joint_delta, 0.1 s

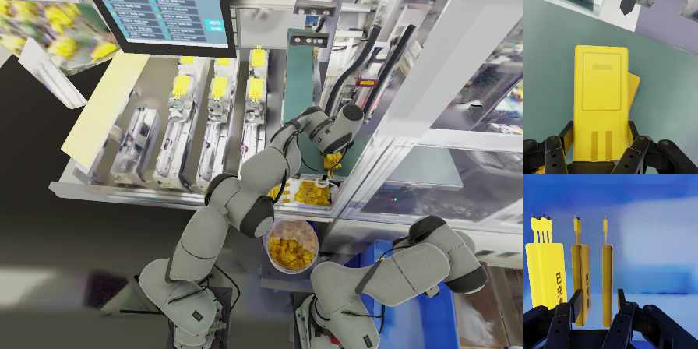R joints -63 58 -1 -120 35 179 2, 179 -698 -191, 1 -3 -100, -98 18 -2, 48. L joints -33 44 -15 -63 19 118 -67, 625 -289 257, 25 -7 -97, 26 -96 14, 70. Camera -86 3 1206, 52 2 -85, 6 -100 2

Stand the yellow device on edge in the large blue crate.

R575326427379494410527499 L537388488348478535506460
